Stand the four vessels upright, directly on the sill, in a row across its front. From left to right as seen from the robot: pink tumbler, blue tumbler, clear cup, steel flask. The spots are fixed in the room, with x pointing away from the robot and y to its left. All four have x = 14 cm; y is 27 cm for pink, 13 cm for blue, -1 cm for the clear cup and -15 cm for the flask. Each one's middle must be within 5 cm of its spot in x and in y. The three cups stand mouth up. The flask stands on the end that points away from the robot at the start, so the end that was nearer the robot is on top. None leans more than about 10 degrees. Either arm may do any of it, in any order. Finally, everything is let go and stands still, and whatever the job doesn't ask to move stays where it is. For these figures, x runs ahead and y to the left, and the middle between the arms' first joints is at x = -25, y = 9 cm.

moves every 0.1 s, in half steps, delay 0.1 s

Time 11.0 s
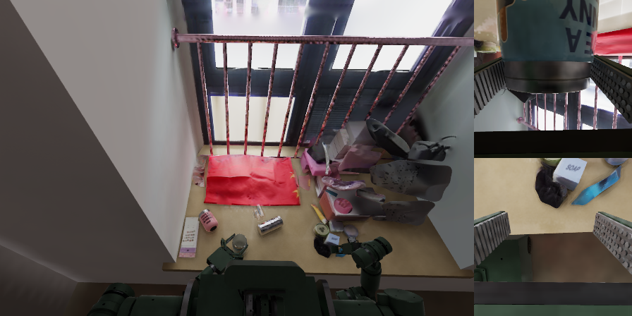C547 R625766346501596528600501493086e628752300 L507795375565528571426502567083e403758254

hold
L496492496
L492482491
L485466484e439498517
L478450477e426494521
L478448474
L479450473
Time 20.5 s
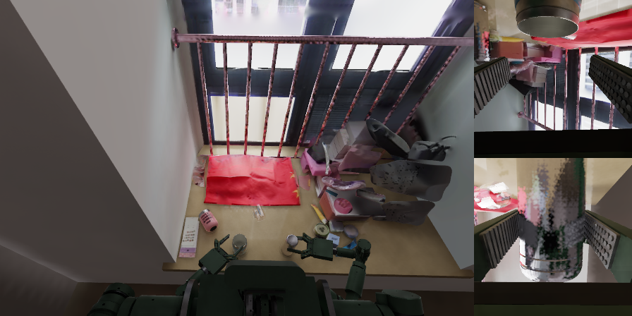C547 R568793369408526529470500405064e606759287 L499779368565528571426502567083e385756257

R501502501500500500522
R501500501501500499509
hold
hold
hold
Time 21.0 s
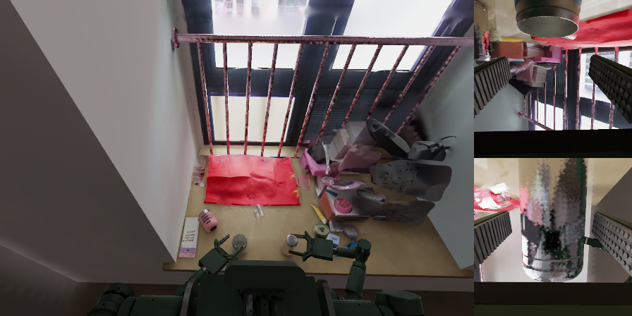C547 R569794369408526529470500405084e607759287 L499779368565528571426502567083e385756257

R506490497
R513480496
R524466493
R531452492
R534450492
R534450492
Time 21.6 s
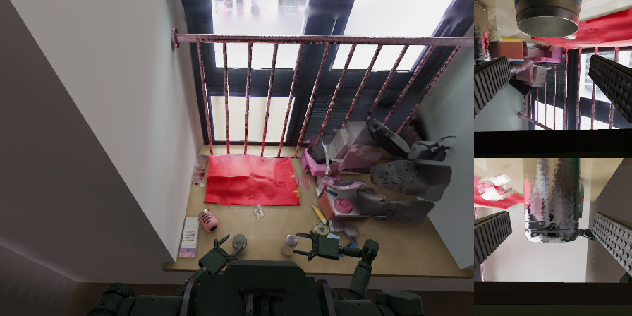C547 R575784367408526529470500404084e608759287 L499779368565528571426502567083e385756257

R523464495
R514478497
R507490499
hold
hold
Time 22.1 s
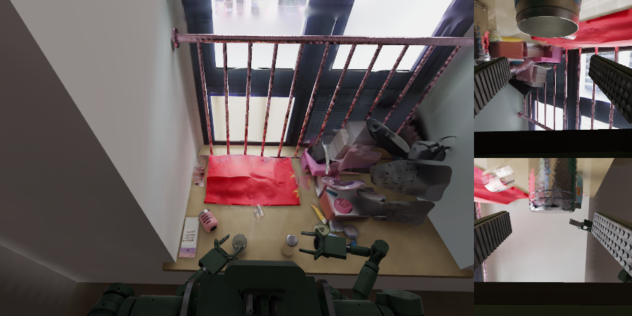C547 R579778366408526529470500405084e610759287 L499779368565528571426502567083e385756258

hold
L496500504496496501500
L493500510493492501500
L485496517489488503500
L477496525483484502500
L468492539476476501500e546516514
L456492550472470502500e579520513
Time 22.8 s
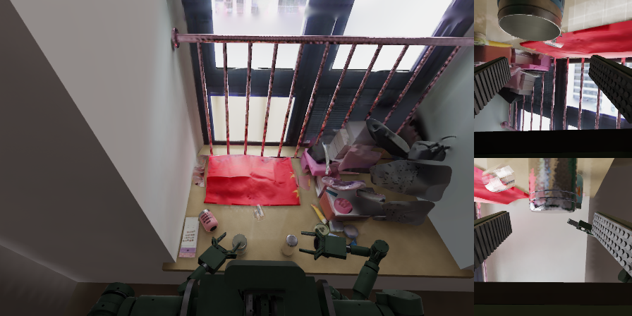C547 R579778366408526529470500405084e610759287 L493780374552541575416509553083e391758265

L451490556469468502500
L442490564466464502500
L440490571467462501500e622506566
L436496575466462502500e626494582
L430504581460458502500
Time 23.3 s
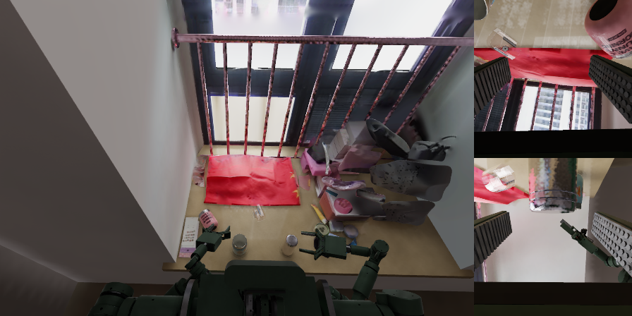C547 R579778366408526529470500405084e610759287 L476780391524567570403517516083e417759280

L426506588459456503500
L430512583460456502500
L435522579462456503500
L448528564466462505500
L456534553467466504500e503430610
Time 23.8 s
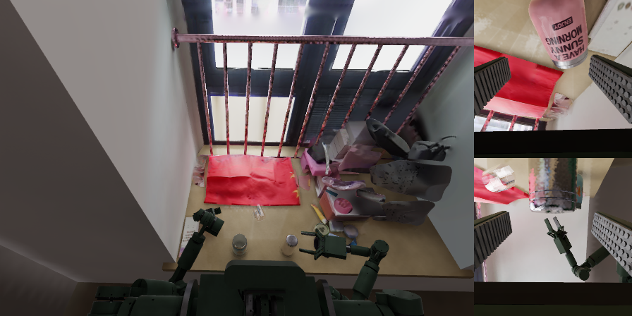C547 R579778366408526529470500405084e610759287 L457787411496590543405510470083e437746312

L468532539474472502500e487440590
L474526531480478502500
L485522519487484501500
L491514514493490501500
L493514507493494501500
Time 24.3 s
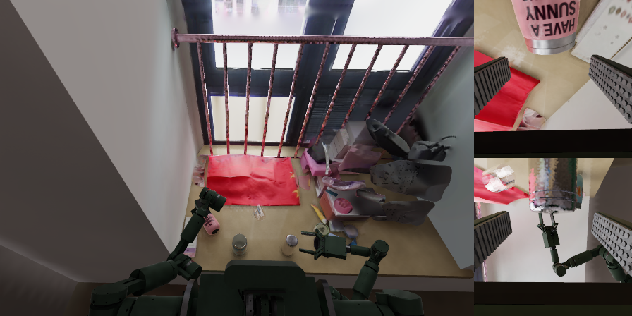C547 R579778366408526529470500405084e610759287 L451795417488596525413502451083e437733329

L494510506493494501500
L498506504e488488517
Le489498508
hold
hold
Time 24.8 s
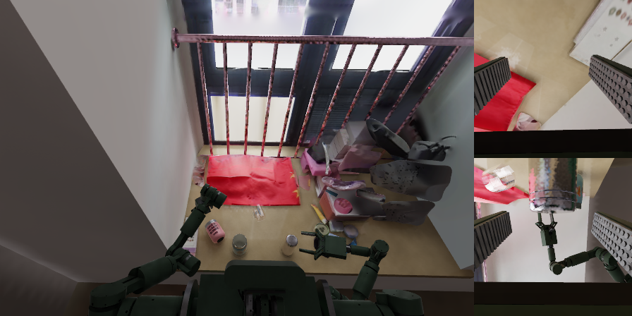C547 R579778366408526529470500405084e610759287 L451797418487597521414500449083e436730333

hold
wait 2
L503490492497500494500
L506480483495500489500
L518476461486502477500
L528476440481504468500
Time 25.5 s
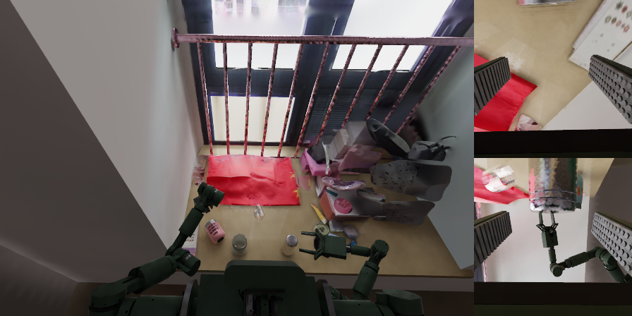C547 R579778366408526529470500405084e610759287 L453793413497599515414505450083e435731332

L525498448484502469500
L522522457484502471500e476516495
L513524473489502483500e476512498
L504520490493500490500
L502510496
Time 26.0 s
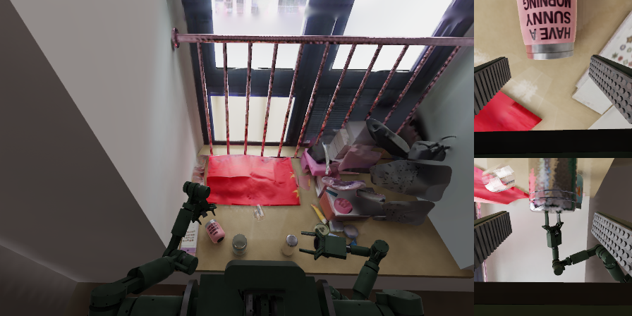C547 R579778366408526529470500405084e610759287 L458796403519598502416518449083e432733331

hold
hold
hold
L503510500
L506522500500498500500
L510544499500496500500
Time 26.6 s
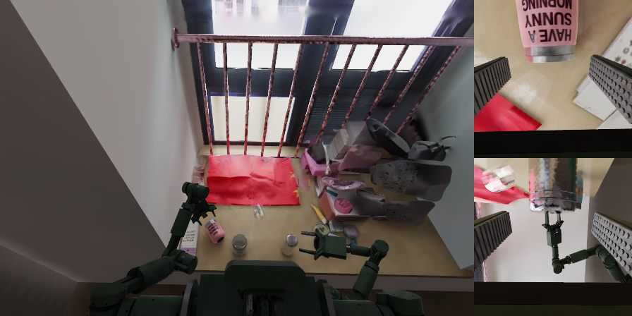C547 R579778366408526529470500405084e610759287 L458798403520598502416518449083e432733331

L513560499
L511558497
L510552499
L506540500
L504530499
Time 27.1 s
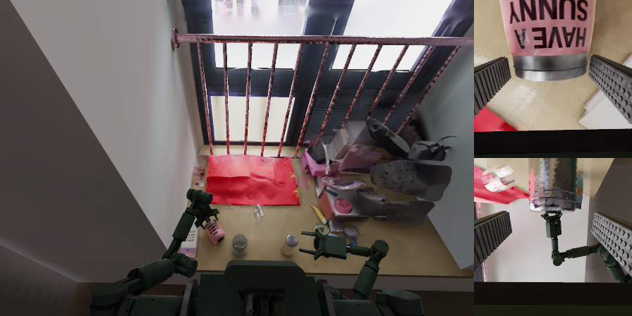C547 R579778366408526529470500405084e610759287 L461812404520598503417518448083e432735329

L504520499
L501512499
L500506500500498500460
L500502500500498500460
L500500500500500500460
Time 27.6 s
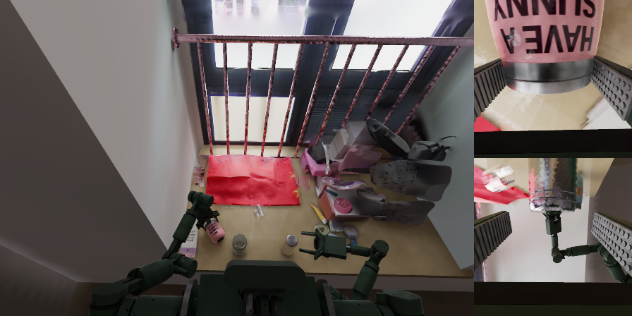C547 R579778366408526529470500405084e610759287 L462815404520598503417518448079e431736329

L500500500500500500460
L500500500500500500460
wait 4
L500486500
L500472500
L500452506507498502490
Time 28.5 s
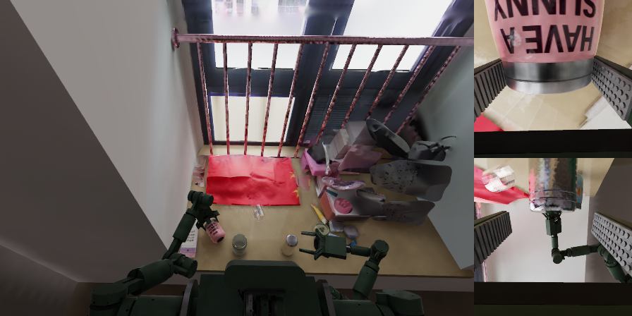C547 R579778366408526529470500405084e610759287 L462812403520598502417518448079e432737327

L498440510513496505490
L500430514524496510490
L498422518538496516490
L500432514548498521490e499554432
L501444510550500524490e480558427
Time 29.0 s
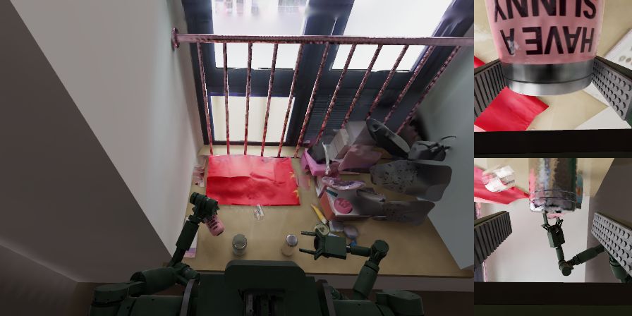C547 R579778366408526529470500405084e610759287 L461793408507594532416523451079e434743317

L503452500552504525490
L504460493553506527490
L503472483550508527490
L505478476549512525490
L508482470546516525490
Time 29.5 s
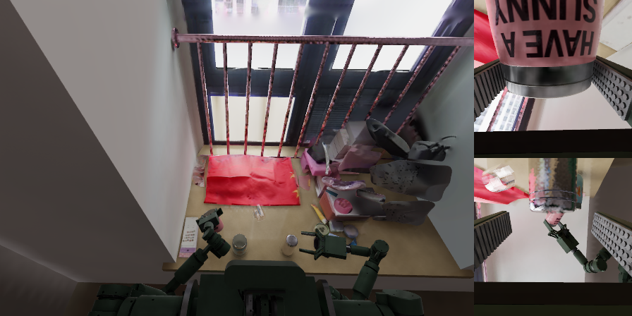C547 R579778366408526529470500405084e610759287 L461781407490565575408522468079e423756296

L508486465541516522490
L509490458541520519490
L511492454541524519490e423510416
L510496449536526518490e425502416
L508504442532526513490
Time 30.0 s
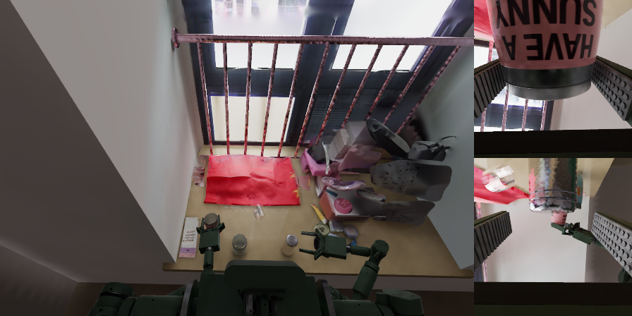C547 R579778366408526529470500405084e610759287 L464777397499529596401512495079e402761278

L513508441529526511490
L514512439528528512490e423482466
L513522441522526509490e440482463
L511534442515522507490
L509538458508516509490
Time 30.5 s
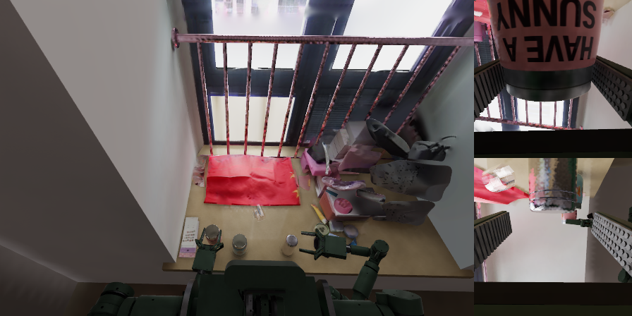C547 R579778366408526529470500405084e610759287 L468782381522507597402502521079e385757268

L505540473503506509490
L503532486498500507490e522504457
L503524494496498504490e531504445
L497514494
hold
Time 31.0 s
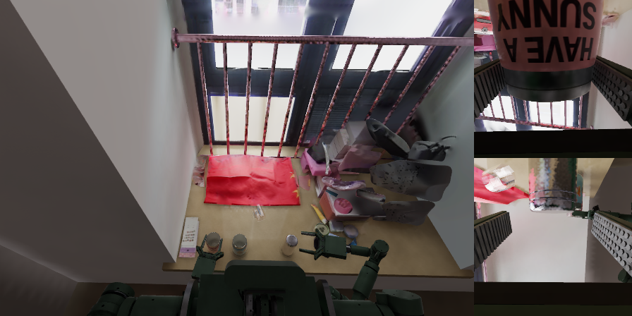C547 R579778366408526529470500405084e610759287 L469789377523509597403497523079e385757263

hold
hold
L499504501497498500490
L500510503
L501516501496500501490
L501518501e510500482
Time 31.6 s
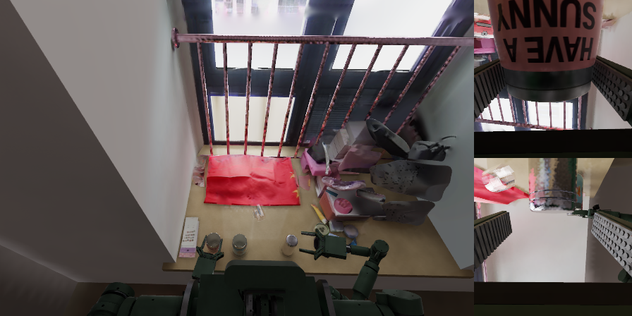C547 R579778366408526529470500405084e610759287 L469791377522511597403497523079e386757262

L500516500496500501490e513500479
L499514501
L500510503
L501506501
hold
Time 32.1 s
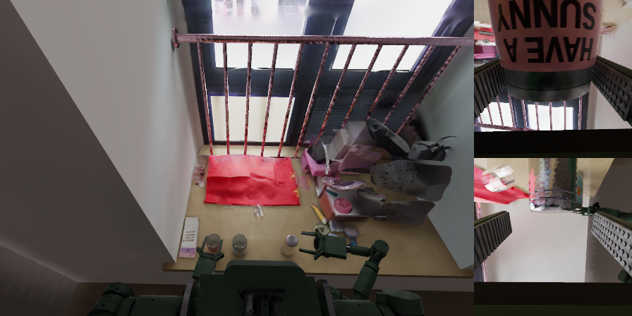C547 R579778366408526529470500405084e610759287 L469794378522513597403497523080e388757261

hold
hold
hold
L499502499500500500514
L499502499500500500506
L500502500499500501506
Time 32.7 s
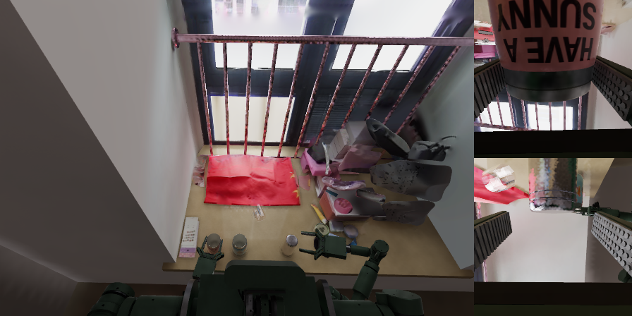C547 R579778366408526529470500405084e610759287 L469794377522513597403498522080e388757260

hold
hold
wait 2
L499492493
L497482486
L495468474
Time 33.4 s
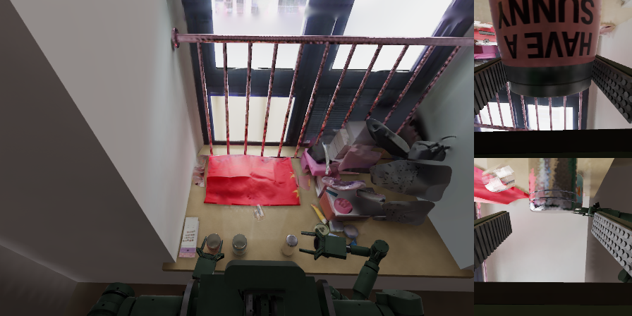C547 R579778366408526529470500405084e610759287 L469793376522513597403497522083e387756258

L494454467
L492452463
L492454463
L495466472e495484457
L498482483e502488465
